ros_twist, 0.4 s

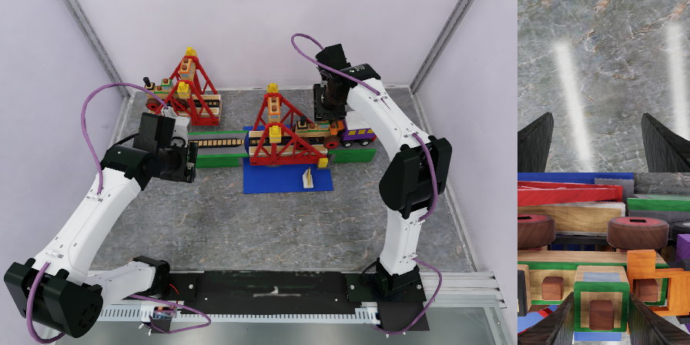R 452 -165 173, 50 2 -87, 4 -100 0, 31. L 269 234 181, 56 -11 -82, -18 -98 0, 54. Camera -110 4 850, 49 3 -87, 1 -100 -3

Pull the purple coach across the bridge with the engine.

right_twist: {linear: {x: -0.002, y: 0.060, z: -0.001}, angular: {x: -0.01, y: 0.00, z: 0.00}}
right_gripper: {position: 0.017}
left_twist: {linear: {x: 0.000, y: 0.000, z: 0.000}, angular: {x: 0.00, y: 0.00, z: 0.00}}
left_gripper: {position: 0.055}
